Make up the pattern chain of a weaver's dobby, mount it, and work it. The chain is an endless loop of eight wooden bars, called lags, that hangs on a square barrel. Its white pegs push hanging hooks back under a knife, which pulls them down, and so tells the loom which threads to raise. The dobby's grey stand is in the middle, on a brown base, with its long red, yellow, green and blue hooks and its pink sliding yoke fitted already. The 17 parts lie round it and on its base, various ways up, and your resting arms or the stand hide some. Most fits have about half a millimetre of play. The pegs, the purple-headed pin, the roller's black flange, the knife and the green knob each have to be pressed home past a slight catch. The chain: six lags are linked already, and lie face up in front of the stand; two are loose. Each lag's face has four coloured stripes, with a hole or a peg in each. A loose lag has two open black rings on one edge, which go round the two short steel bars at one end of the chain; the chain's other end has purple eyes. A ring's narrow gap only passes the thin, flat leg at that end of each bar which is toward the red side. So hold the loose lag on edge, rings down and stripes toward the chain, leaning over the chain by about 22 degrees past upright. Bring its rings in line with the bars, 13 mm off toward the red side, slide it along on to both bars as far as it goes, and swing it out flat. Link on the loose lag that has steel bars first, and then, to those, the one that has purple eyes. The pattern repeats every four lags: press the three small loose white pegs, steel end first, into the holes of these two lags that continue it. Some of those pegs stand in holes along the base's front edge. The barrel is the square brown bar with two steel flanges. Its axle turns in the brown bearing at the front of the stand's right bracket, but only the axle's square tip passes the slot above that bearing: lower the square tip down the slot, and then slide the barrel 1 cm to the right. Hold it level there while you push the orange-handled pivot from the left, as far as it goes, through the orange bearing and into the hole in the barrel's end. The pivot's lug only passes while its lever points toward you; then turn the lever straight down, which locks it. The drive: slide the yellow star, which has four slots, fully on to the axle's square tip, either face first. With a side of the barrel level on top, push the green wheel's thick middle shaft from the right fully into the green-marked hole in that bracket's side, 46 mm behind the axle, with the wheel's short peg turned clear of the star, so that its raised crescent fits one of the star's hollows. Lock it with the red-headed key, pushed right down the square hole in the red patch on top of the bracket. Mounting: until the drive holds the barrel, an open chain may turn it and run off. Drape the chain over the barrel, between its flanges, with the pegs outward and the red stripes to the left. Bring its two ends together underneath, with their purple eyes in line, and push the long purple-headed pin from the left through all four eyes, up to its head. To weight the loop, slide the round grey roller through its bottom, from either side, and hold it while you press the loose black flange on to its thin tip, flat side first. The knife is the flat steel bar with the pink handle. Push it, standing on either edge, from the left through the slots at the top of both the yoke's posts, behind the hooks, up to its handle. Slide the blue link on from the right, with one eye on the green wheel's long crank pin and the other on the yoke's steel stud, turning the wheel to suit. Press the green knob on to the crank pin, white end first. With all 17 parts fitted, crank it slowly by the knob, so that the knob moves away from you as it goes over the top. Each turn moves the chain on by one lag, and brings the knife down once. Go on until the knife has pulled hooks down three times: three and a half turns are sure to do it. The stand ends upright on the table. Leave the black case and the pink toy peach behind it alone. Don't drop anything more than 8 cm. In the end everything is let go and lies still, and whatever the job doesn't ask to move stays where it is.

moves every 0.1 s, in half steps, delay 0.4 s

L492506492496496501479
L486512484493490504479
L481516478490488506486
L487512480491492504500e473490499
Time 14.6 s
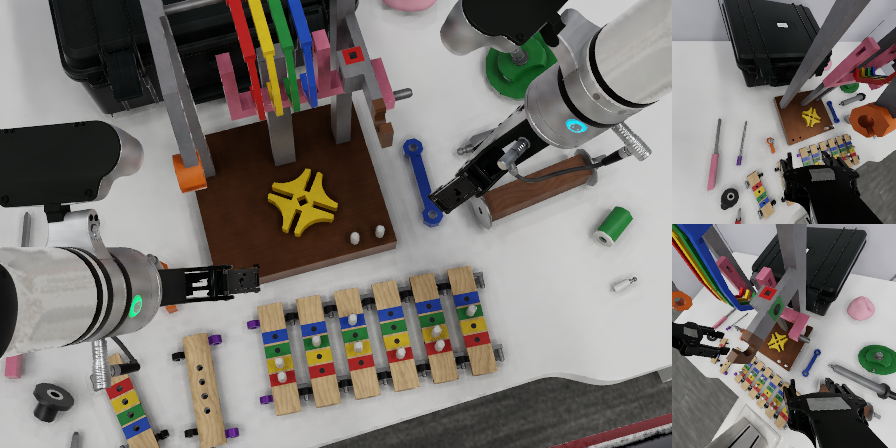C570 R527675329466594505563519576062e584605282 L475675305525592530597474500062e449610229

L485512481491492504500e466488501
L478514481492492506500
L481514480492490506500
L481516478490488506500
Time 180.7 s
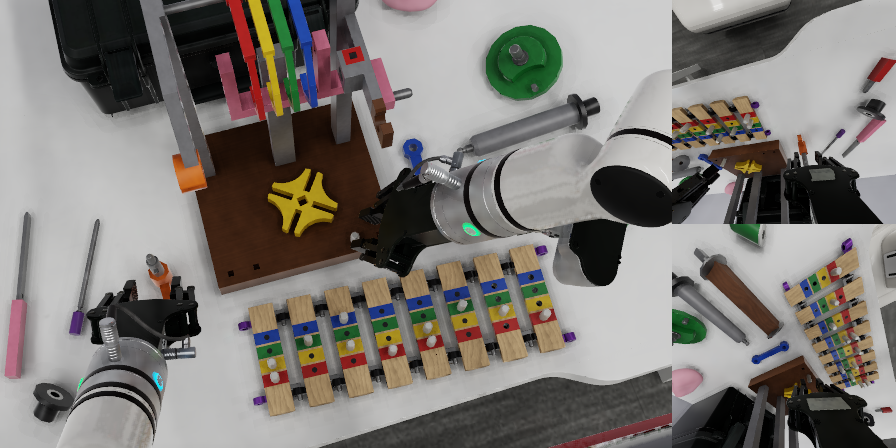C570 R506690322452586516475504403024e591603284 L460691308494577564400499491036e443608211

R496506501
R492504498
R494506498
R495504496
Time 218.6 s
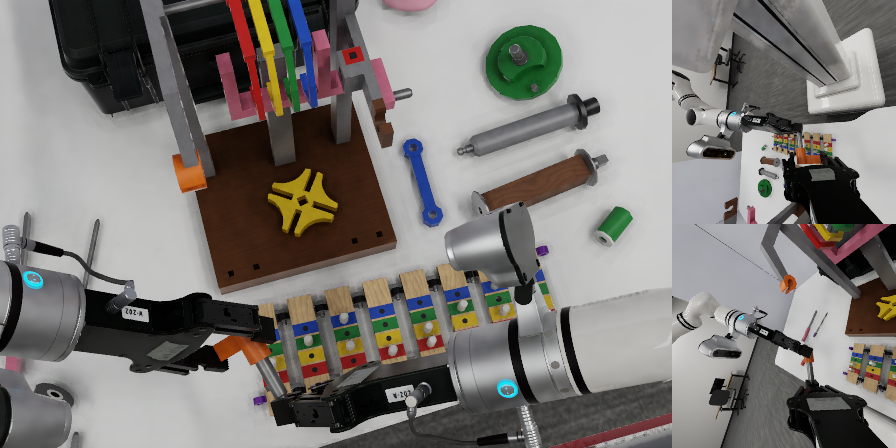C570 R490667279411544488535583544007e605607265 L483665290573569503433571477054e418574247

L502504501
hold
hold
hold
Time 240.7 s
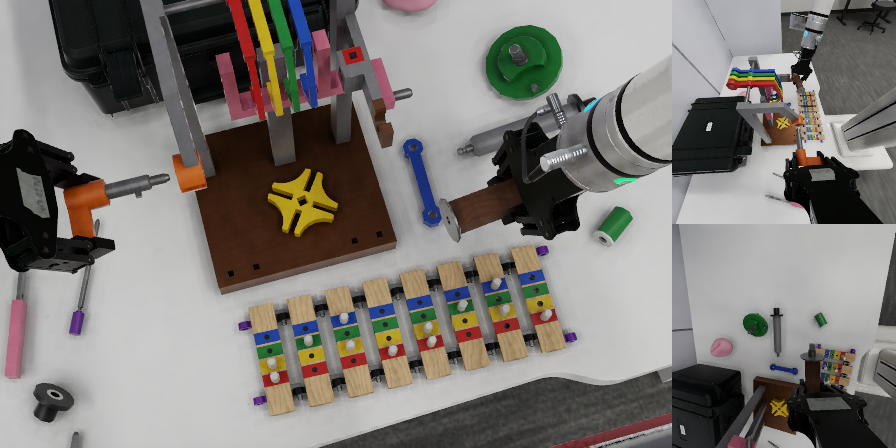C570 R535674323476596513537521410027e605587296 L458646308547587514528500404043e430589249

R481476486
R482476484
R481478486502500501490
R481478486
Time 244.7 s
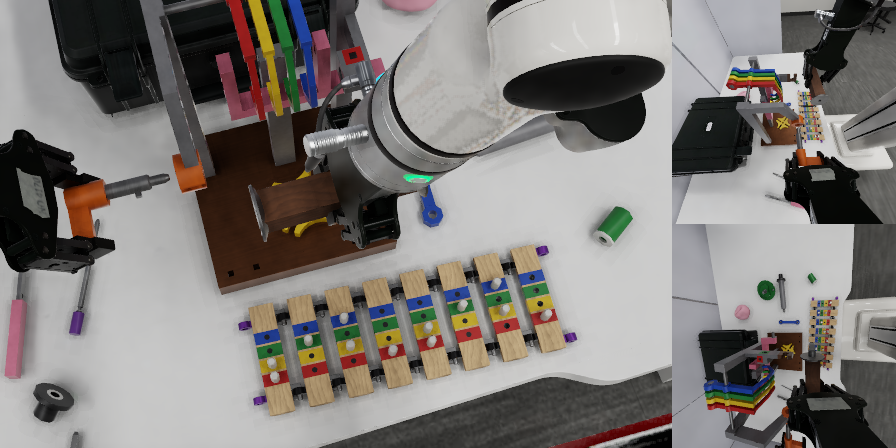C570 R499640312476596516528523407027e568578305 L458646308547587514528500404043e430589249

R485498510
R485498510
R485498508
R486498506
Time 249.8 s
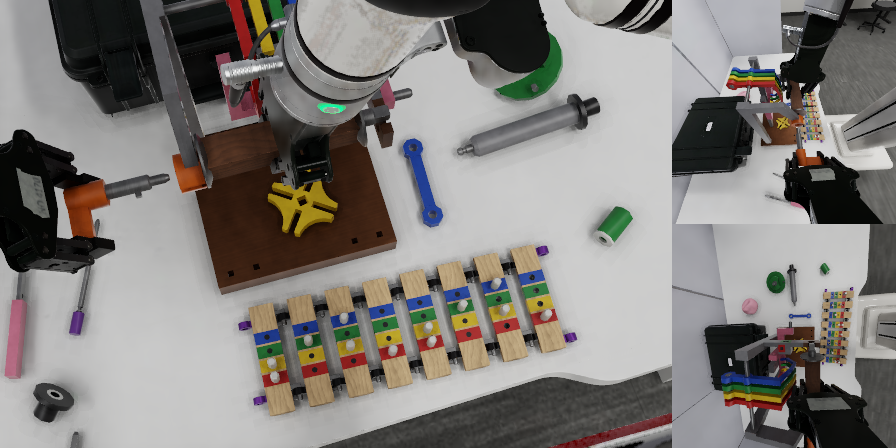C570 R490642321478596516528522406027e560574305 L458646308547587514528500404043e430589249

R499502502
R500504500
R500506500
R500508500
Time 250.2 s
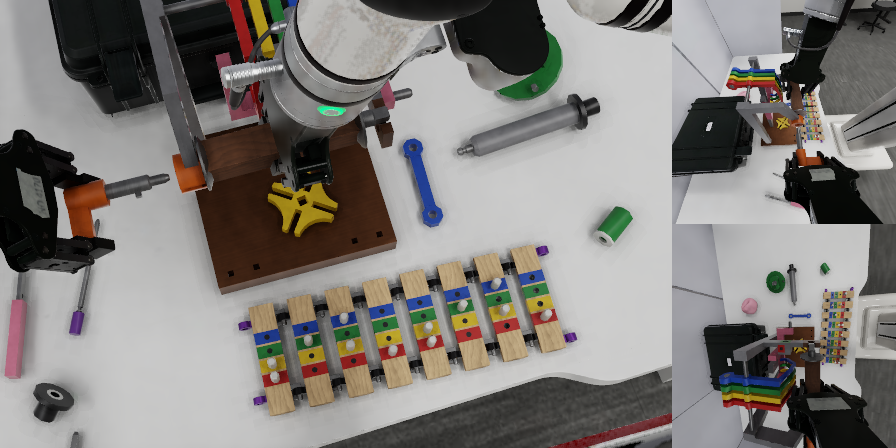C570 R490643321478596516528522407026e560573305 L458646308547587514528500404043e430589249

R502508501
R502506501
R502506501
R500506500
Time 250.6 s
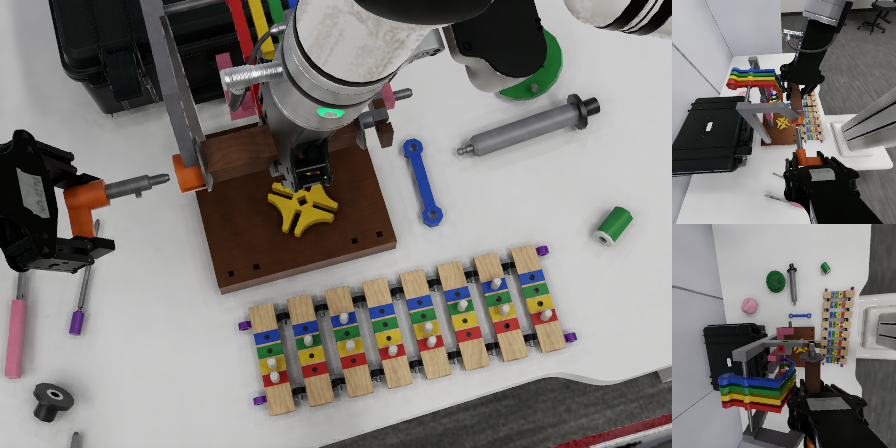C570 R490643321477596516528522407026e560574305 L458646308547587514528500404043e430589249

R500504500
R500504500
R502506501
R502506501
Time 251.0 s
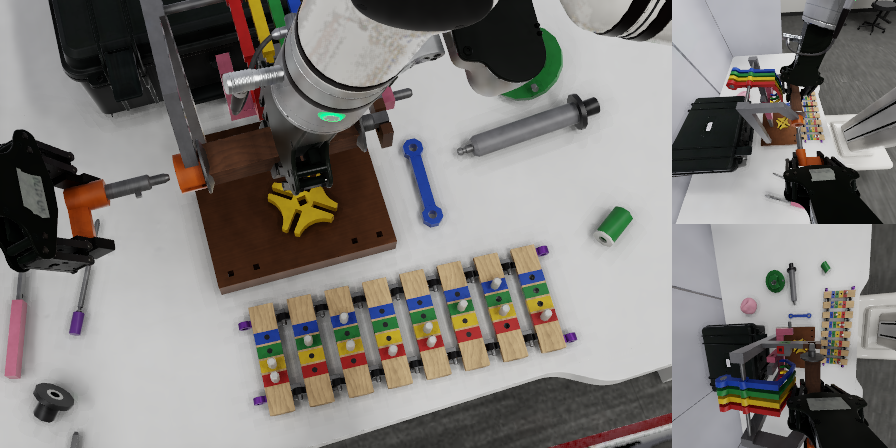C570 R490645321477596516528522406026e560574305 L458646308547587514528500404043e430589249

hold
hold
hold
R499500502
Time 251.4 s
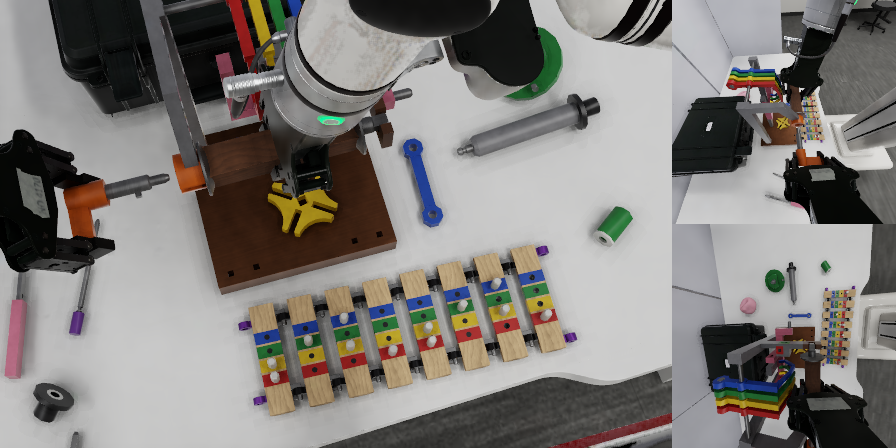C570 R490645321477596516528522406026e560575305 L458646308547587514528500404043e430589249

hold
hold
hold
R501498498
hold
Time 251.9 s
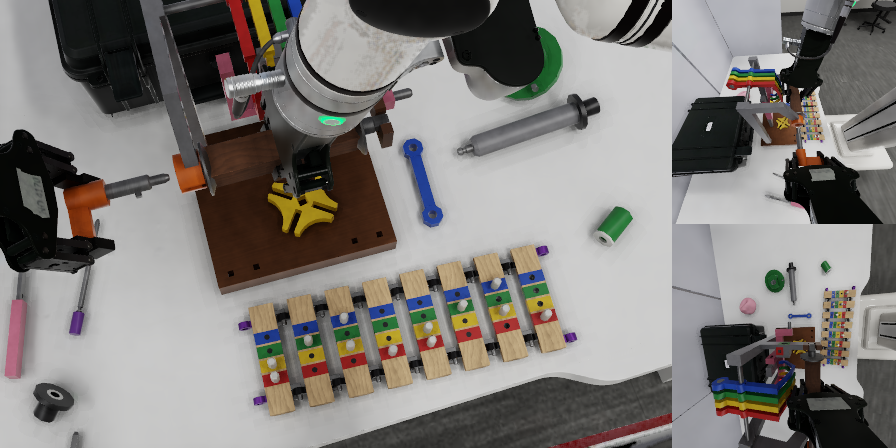C570 R490646322478596516528522406026e560575304 L458646308547587514528500404043e430589249

R502500501
R503502503
R503500503
R503500503
R505500504
R506500502
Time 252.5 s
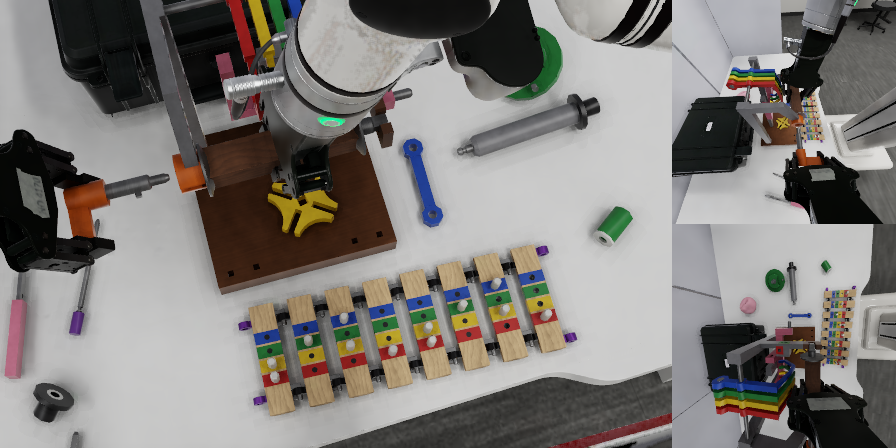C570 R490646321477596516528522407026e560575304 L458646308547587514528500404043e430589249

R504500499
R504500499
R506502502e509494507
R505502504e509492507
R503498505
R501496504
R501498502
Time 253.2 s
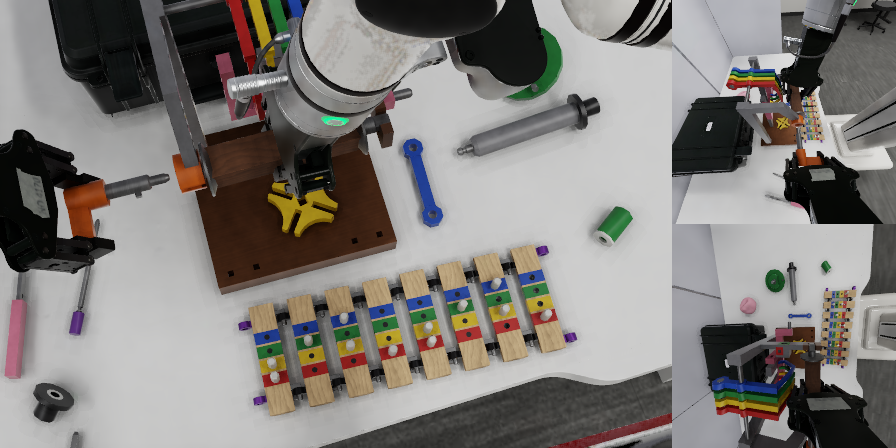C570 R491646321477596516528522407026e561575305 L458646308547587514528500404043e430589249

R504498501
R506498502
R507500504
R511502505
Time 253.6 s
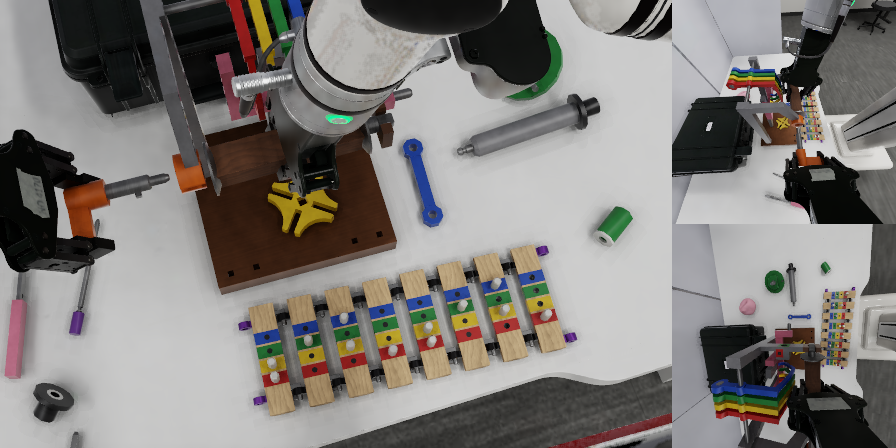C570 R491646322478596516528522406026e562574305 L458646308547587514528500404043e430589249

R513502506
R515502506
R514502508
R512502508
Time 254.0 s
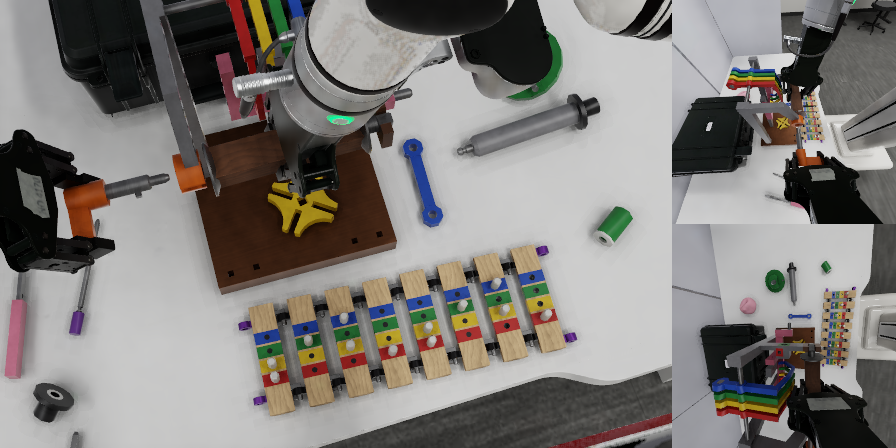C570 R491645321477596516528522407026e562574305 L458646308547587514528500404043e430589249

R503500503
R503500503
R503500503
R503500503
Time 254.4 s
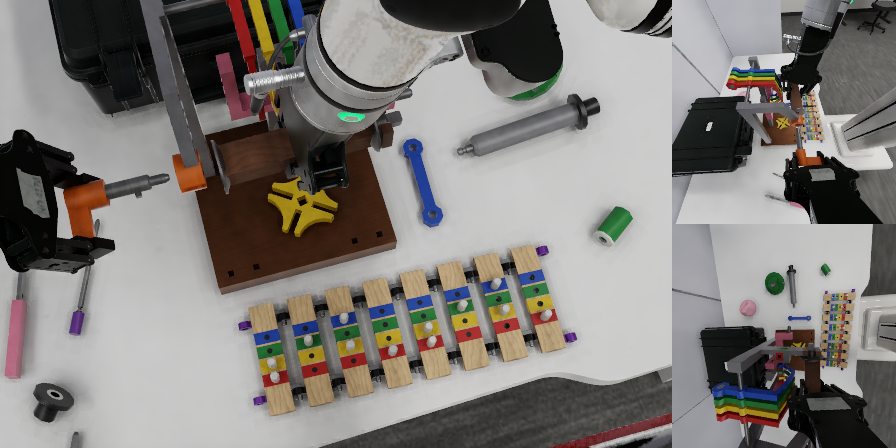C570 R493646322477596516528522407026e563574306 L458646308547587514528500404043e430589249

R503500503
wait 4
L501500498498500501490
L502498499
L504498501
L504500501
L506500500
L506502500
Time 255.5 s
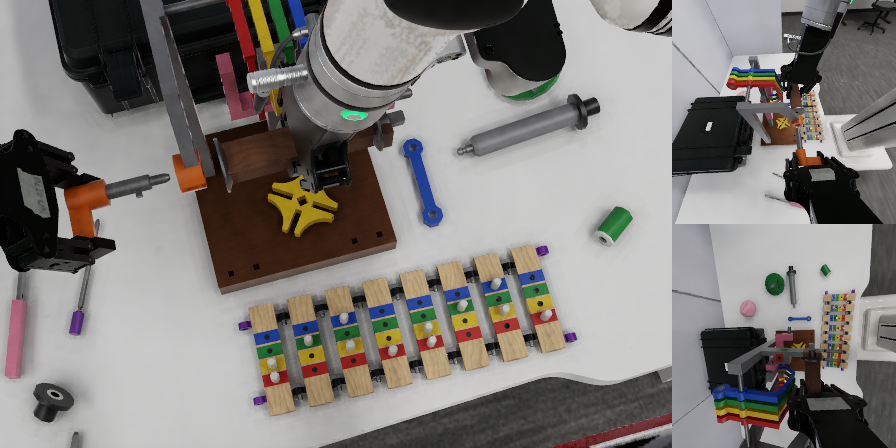C570 R493646322477596516528522406025e564574306 L458646308547587514528500404043e430589249

L508502500
L508500502
L508500502
L508500502
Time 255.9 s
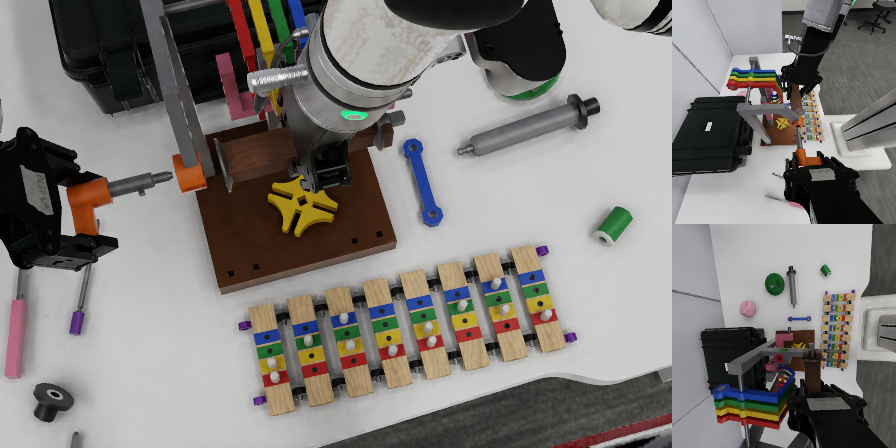C570 R493646322478596516528522406025e564574306 L459645309547587513528500404043e430589249

L508500502
L508500502
L510500503
L508500502
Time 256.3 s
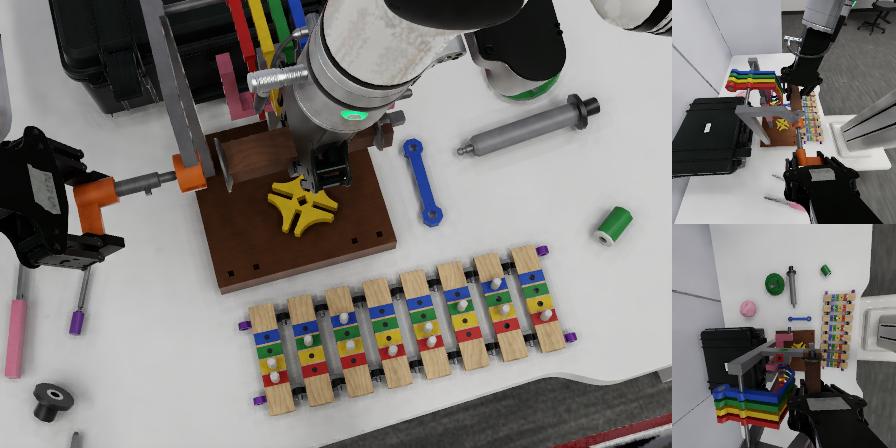C570 R493646322478596516528522406025e564574306 L460645309547588513528499404043e431589250

L508500502
L508500502
L508500502
L506500502
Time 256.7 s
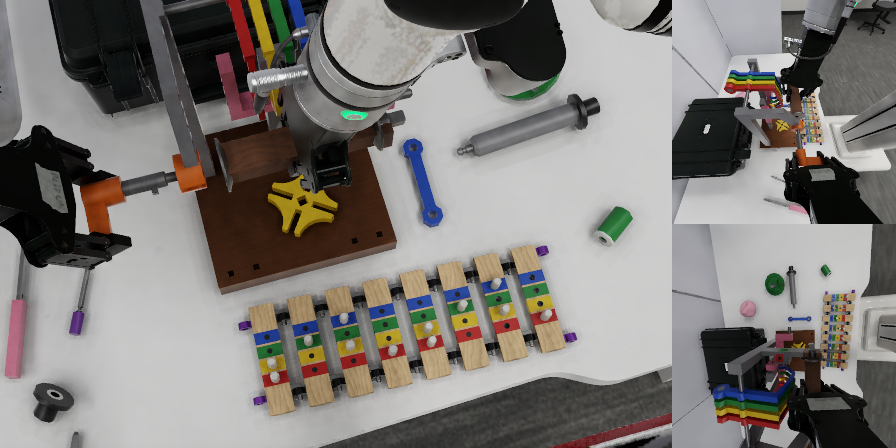C570 R493646322478596516528522406025e564574306 L461645309547588513528499404043e431590250

L506500500
L506502502
L503504503
L501502504
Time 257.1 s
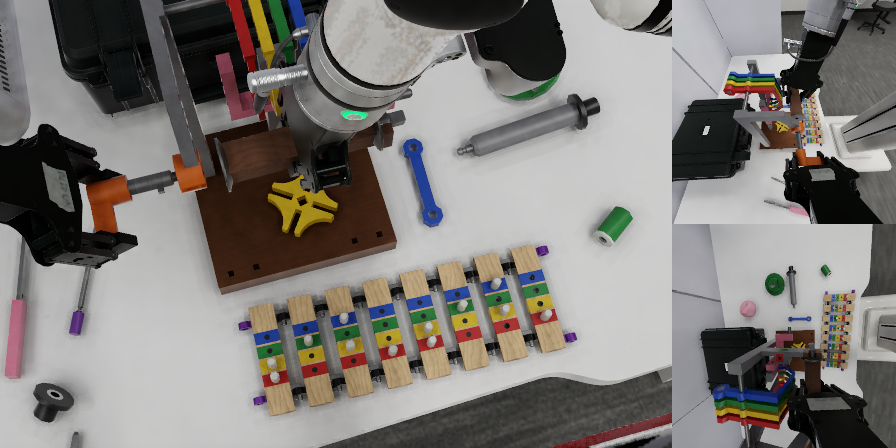C570 R493646322478596516528522406025e564574306 L462645309547588513528499404043e432590250

L503500505
L504498501
L502498499
L505500497
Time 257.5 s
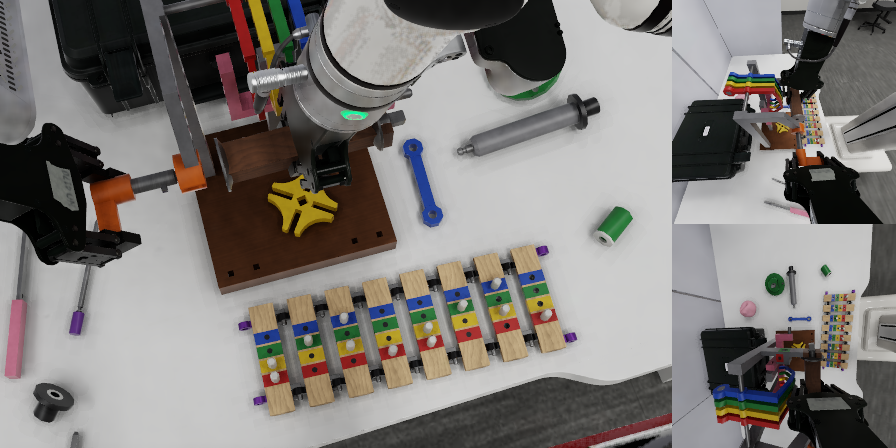C570 R493646322478596516528522406025e564574306 L463646310547588513528499404043e432590250

L505502497
L504502499
L504502501
L503502503
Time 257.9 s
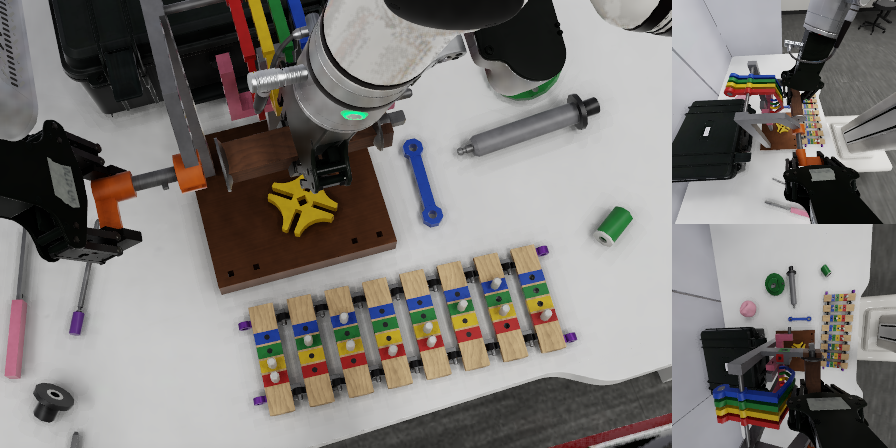C570 R493646322478596516528522406025e564574306 L463645310546588513528500404043e432590251

L503500503
L504498501
L504498499
L506500502
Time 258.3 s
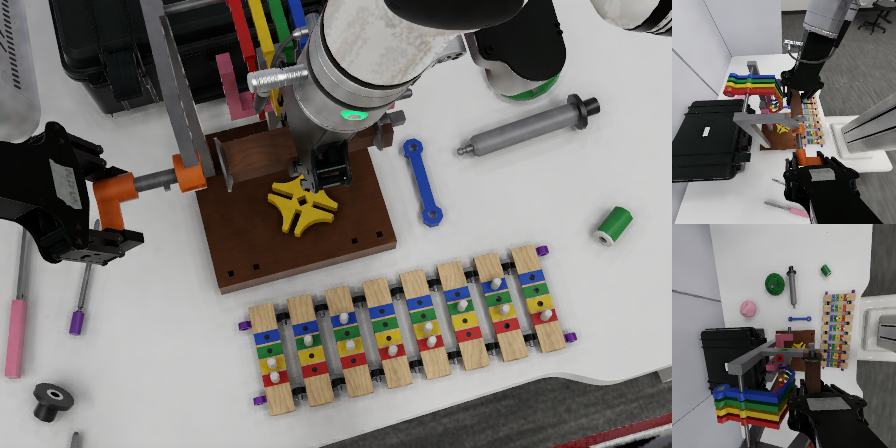C570 R493646322478596516528522406025e564574306 L463645310546588513528500404043e432590251

L508502502
L506502502
L506500502
L508500502
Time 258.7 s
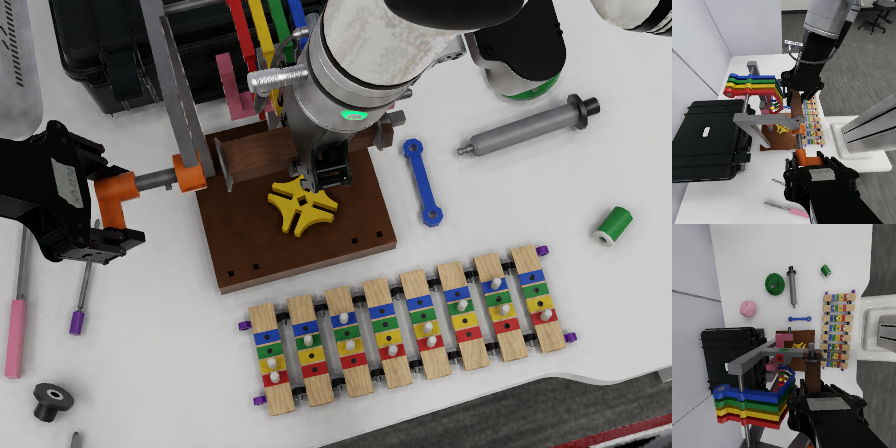C570 R493646322478596516528522406025e564574306 L463645310546588513528499404043e432590251

L510500503
L508500502
L508500502
L508500502
